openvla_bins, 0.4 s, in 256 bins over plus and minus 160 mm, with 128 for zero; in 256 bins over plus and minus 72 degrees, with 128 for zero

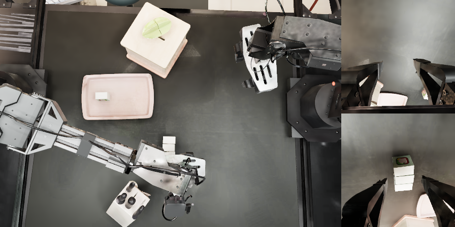R 0 123 685, -9 0 100, -100 0 -9, 51. L 186 -110 635, -1 13 99, 23 97 -13, 52. Camera 766, 1 -14 -99

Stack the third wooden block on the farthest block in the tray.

127 131 150 128 128 126 255 128 128 128 128 128 128 255
